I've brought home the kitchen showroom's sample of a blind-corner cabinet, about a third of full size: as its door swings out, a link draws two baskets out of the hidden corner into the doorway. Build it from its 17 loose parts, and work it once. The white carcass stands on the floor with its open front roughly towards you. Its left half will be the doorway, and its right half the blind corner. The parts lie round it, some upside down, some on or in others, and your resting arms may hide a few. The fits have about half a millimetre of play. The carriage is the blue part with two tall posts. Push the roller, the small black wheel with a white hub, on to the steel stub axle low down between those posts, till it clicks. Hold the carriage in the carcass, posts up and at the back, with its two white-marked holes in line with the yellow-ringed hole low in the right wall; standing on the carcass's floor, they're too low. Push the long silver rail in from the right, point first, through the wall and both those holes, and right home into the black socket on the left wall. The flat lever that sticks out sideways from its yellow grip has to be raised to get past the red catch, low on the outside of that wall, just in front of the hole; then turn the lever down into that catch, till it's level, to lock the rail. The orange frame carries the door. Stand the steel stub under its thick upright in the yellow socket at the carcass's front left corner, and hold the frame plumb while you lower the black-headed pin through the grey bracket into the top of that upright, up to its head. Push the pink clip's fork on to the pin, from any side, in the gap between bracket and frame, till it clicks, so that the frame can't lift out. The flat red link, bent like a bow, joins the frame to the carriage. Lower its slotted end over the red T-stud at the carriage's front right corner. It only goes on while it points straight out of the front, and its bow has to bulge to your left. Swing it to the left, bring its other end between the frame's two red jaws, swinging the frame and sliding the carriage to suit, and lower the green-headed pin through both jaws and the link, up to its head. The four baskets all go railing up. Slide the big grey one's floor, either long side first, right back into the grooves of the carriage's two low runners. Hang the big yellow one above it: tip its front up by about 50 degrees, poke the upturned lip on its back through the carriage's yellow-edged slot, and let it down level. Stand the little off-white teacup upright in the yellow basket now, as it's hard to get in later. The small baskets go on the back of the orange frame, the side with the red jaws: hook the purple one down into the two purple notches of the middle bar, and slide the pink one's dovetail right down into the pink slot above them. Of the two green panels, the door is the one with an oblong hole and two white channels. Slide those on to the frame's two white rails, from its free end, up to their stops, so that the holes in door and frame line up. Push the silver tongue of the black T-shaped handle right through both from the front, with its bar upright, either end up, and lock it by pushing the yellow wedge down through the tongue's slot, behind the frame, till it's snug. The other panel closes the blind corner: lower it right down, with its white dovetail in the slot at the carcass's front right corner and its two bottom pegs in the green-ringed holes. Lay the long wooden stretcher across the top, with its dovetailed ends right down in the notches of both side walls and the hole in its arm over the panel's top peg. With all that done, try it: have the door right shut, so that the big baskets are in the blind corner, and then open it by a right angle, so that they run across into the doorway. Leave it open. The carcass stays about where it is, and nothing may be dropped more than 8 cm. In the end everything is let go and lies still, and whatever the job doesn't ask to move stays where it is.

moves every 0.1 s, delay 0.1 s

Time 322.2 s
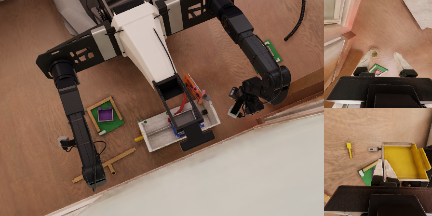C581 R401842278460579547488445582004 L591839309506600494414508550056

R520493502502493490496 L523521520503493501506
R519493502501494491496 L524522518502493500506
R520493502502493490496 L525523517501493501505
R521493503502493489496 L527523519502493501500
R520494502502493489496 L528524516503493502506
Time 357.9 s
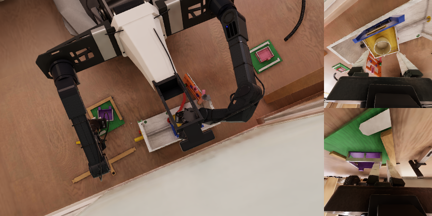C581 R416869292496587550400500492017 L527828284500600500400500505070

R502501499499500500482
R502500500499500500482
R501500501500500500493
hold
hold
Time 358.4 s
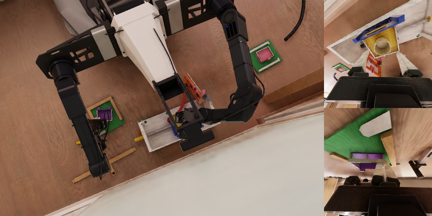C581 R417869292496587549400499492004 L527828284500600500400500505070

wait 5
R501490500 L512495508502499502500
R502480501 L523489516503498503500
R504473500 L533484517503496503500
R504479496 L528486509502496502500
R514479499499503499496 L527486509501496502495
R523477503499506499496 L528484514502496503495
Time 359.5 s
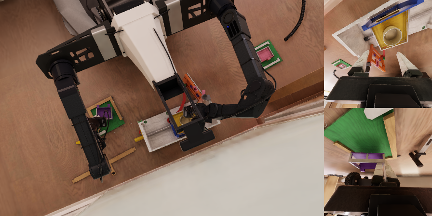C581 R418861293496587550400499494004 L537824292495600505400495502068

R529473506500506499496 L532483519503496503500
R521480503499504499496 L526485511501496502500
R523483503498504499496 L525486513501496502500
R528483506498507501496 L526486517502496503500
R535480509499508500496 L531485521503496502500
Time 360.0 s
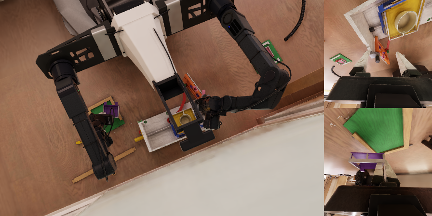C581 R429852296500587550400498504004 L547819300490599510401490498066

R526485506499505499496 L524488513501497501500
R525486505498504499496 L522492516501497501494
R528484507497507500496 L523495522501497502494
R535481510498508499496 L527496529503496501500
R526485507499505499496 L521496519501496500500
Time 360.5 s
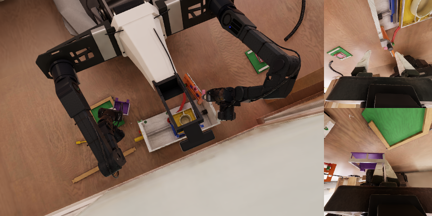C581 R442845301505588547402496517004 L557815311485598515401486492060

R525486506498505499496 L517503519501497500500
R528484508497508500496 L514510524502497501500
R534480512498508499496 L516514533504497500500
R526485508499505499496 L512511525503498499500
R526486507498505499496 L510513525503498499492
